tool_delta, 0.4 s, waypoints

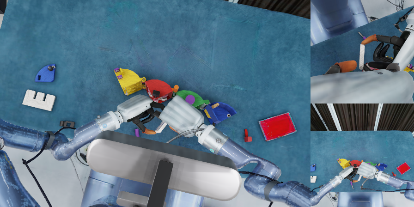R 36 833 99, -31 95 -5, -79 -23 57, 23, tips 3 102 109, -8 123 134, -13 79 74, -29 85 66, -47 88 59. L 11 892 98, 73 34 -59, 62 5 79, 50, tips 0 95 122, 14 140 136, 23 76 92, 36 81 76, 55 87 71. Camera 1103, 0 98 18, 100 0 0

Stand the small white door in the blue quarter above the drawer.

R497499528499502501507i500500500l500500500 L500500500500500500450t500500500i500500500m500500500
